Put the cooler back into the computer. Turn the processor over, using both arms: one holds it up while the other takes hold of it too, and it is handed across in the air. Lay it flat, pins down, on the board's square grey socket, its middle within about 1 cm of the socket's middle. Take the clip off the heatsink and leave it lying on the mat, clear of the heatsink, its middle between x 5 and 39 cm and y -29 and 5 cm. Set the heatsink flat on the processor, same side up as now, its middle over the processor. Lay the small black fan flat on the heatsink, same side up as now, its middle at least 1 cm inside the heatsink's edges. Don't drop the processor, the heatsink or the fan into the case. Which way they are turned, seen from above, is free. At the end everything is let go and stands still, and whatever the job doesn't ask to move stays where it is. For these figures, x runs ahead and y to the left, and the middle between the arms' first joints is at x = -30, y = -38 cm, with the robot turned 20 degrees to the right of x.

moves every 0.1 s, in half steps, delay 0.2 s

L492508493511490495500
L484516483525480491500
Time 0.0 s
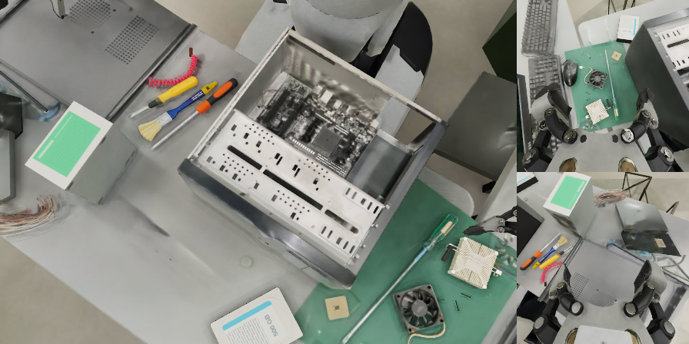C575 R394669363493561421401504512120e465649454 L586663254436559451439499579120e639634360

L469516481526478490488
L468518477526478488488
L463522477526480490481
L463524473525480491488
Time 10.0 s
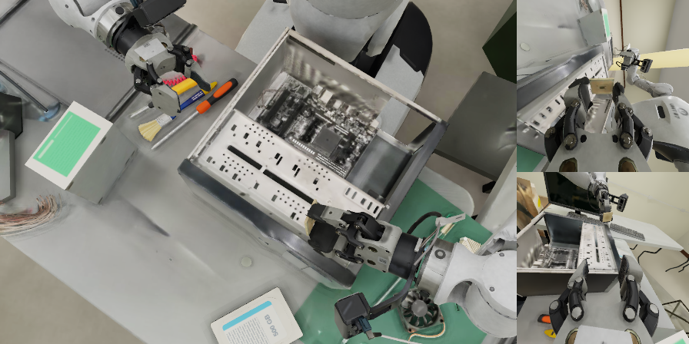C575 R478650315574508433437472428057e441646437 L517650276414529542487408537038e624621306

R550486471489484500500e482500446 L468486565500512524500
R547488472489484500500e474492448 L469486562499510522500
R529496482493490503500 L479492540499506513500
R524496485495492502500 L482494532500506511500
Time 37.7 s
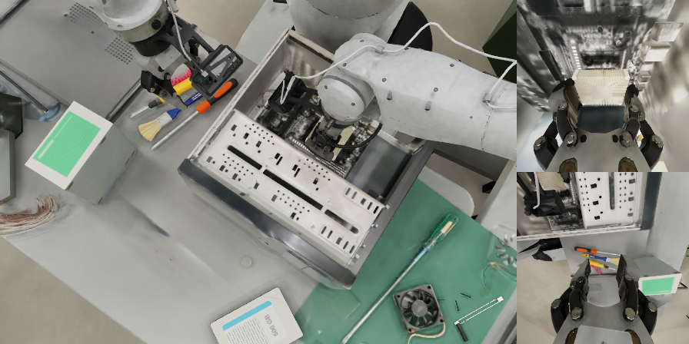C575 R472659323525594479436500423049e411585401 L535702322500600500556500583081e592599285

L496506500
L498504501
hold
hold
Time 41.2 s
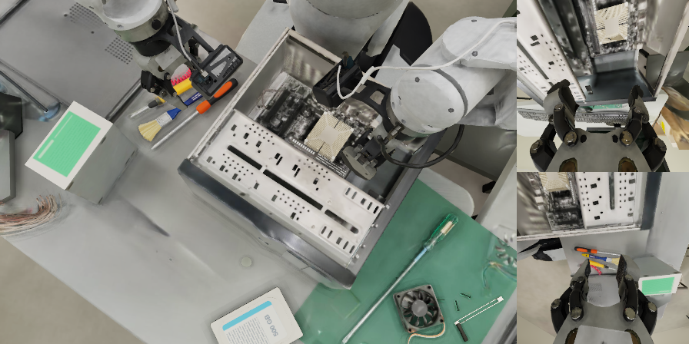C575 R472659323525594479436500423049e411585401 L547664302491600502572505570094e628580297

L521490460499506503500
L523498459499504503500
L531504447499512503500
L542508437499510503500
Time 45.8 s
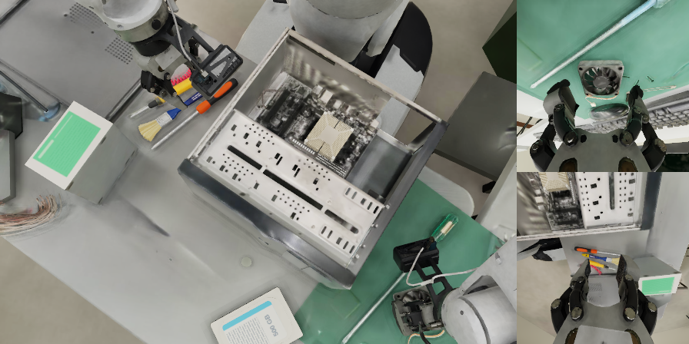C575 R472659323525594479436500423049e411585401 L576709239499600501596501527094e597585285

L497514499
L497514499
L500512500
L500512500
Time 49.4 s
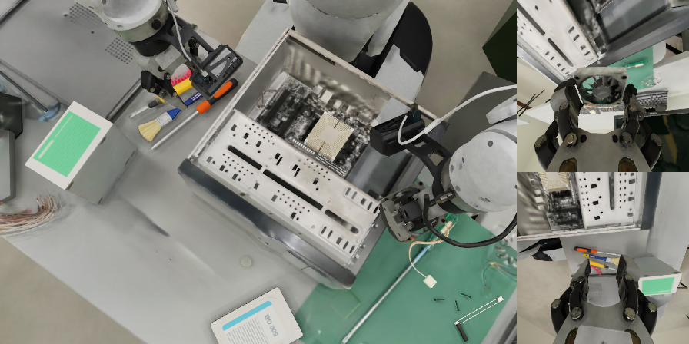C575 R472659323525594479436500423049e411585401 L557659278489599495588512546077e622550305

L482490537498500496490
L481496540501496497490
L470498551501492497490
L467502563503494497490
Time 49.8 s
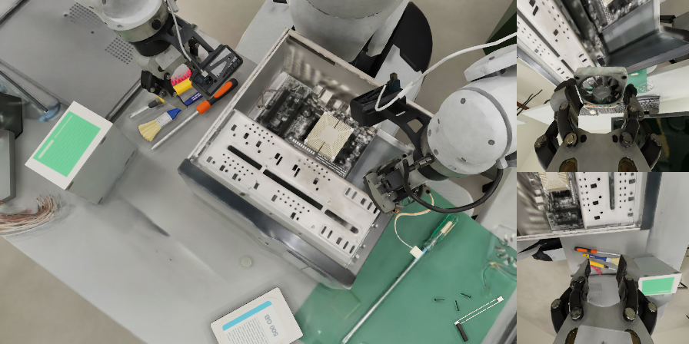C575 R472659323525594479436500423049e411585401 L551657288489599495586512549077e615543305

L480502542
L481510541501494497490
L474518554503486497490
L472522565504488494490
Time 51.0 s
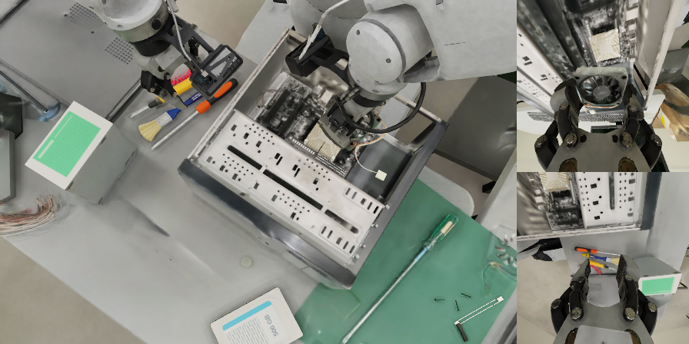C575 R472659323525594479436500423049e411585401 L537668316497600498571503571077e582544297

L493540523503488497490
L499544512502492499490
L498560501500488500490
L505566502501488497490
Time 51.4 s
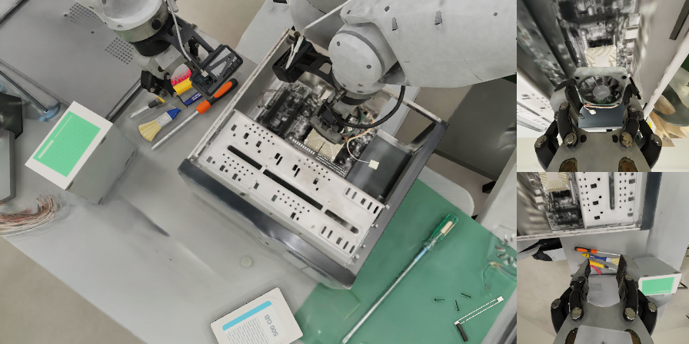C575 R472659323525594479436500423049e411585401 L534678321498600499563502577077e574554293

L503550501501492497490e489554481
L503540501502496499490e497546484
L499536503501496502490
L502532499
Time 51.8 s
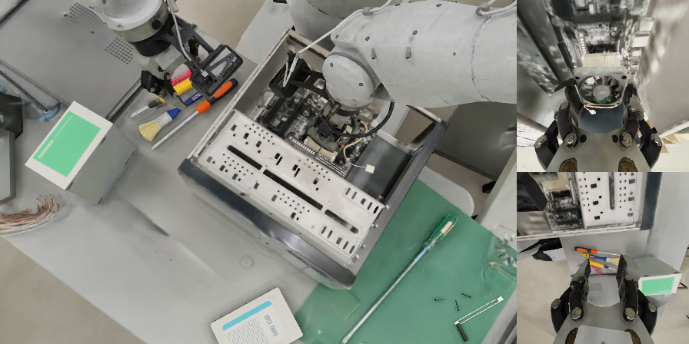C575 R472659323525594479436500423049e411585401 L535689321499600500559500581077e570563290

L503526501
L502520499499498498490
L502516499
L501514497
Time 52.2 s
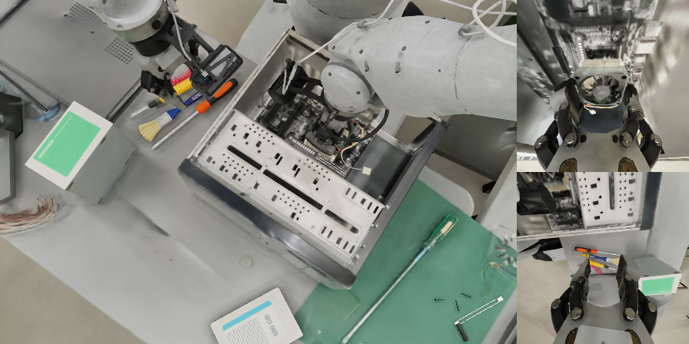C575 R472659323525594479436500423049e411585401 L535694322499600500558501582077e568568289

L501514497
L501514497500498500490
L502514499e505516496
L502510499
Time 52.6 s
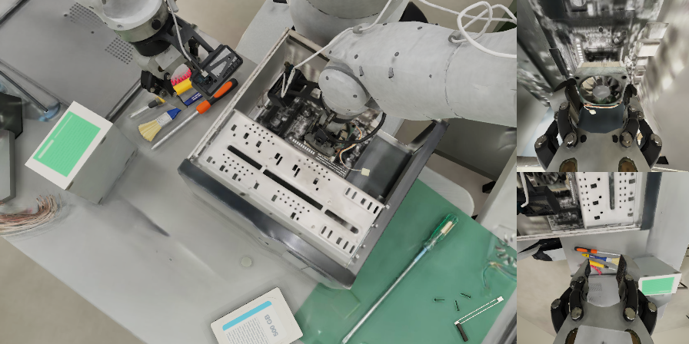C575 R472659323525594479436500423049e411585401 L535697322500600500557500582077e567570288

L499504498
hold
hold
hold
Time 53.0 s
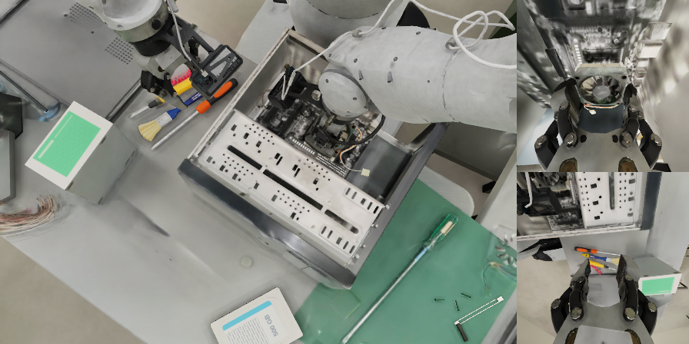C575 R472659323525594479436500423049e411585401 L535698322500600500557500582077e567571288

hold
L499500498500500500514
L500500500500500500514
L500500500500500500512
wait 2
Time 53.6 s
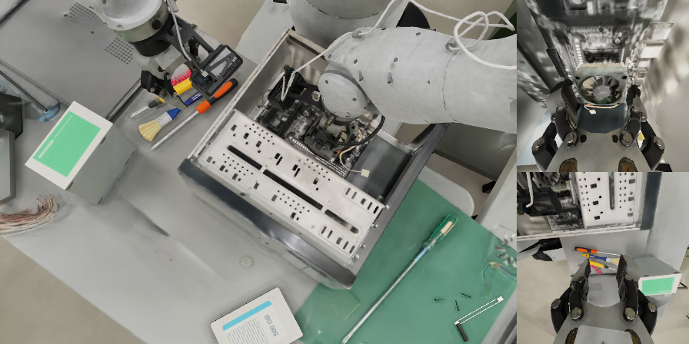C575 R472659323525594479436500423049e411585401 L535698321500600500557500582089e568571288

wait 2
L500472500
L500444500
L496410495
L495388494
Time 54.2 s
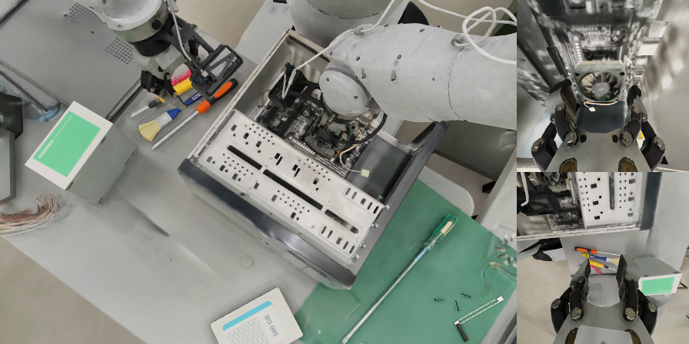C575 R472659323525594479436500423049e411585401 L535693322500600500556500583089e571567289

L490380493e581432514
L490380493e587444518
L490428498
L491476495
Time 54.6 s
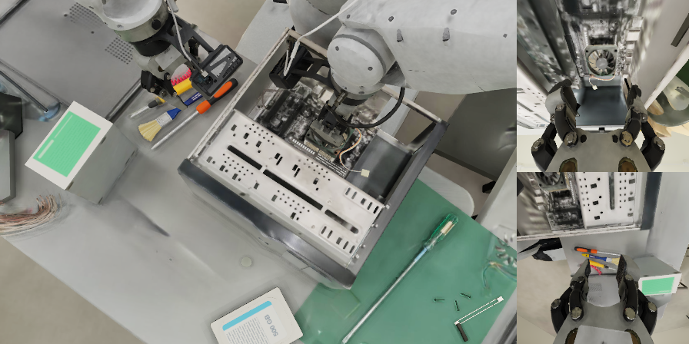C575 R472659323525594479436500423049e411585401 L535670321502600501556499583089e581555291

hold
hold
hold
hold
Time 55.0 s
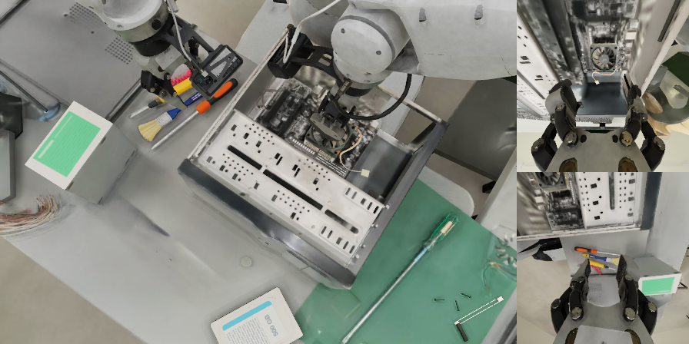C575 R472659323525594479436500423049e411585401 L534667321500600500557500582089e586552292

hold
hold
hold
hold
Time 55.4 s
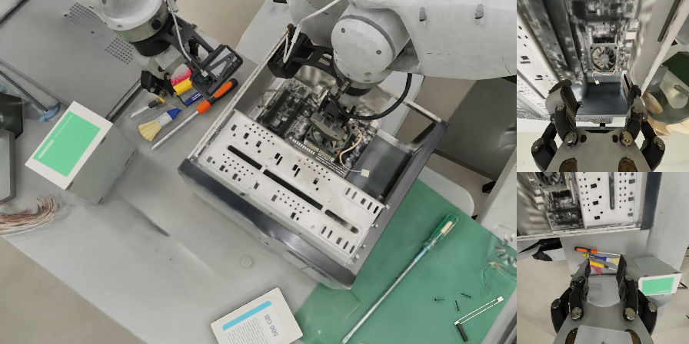C575 R472659323525594479436500423049e411585401 L534667321500600500557500582089e586552292

hold
hold
hold
hold
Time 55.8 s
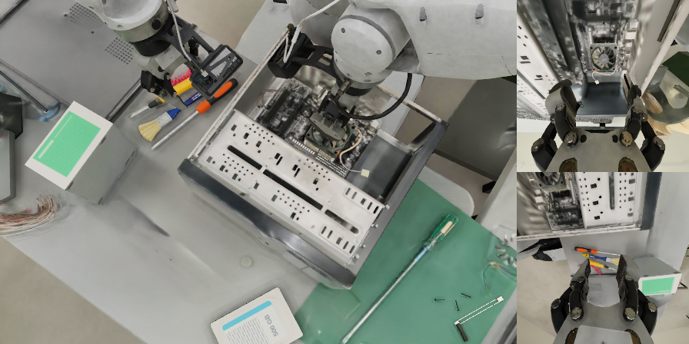C575 R472659323525594479436500423049e411585401 L534667321500600500557500582089e586552292

hold
hold
hold
hold
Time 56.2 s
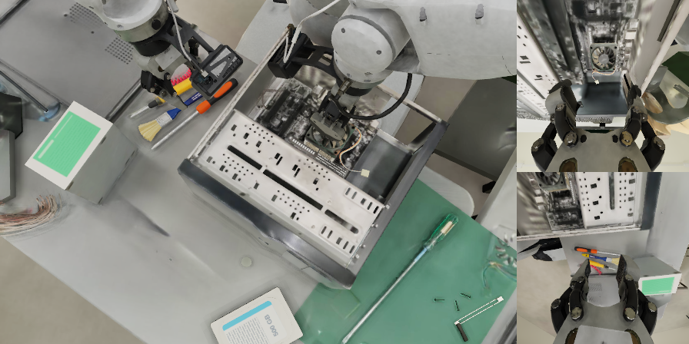C575 R472659323525594479436500423049e411585401 L534667321500600500557500582089e586552292

done
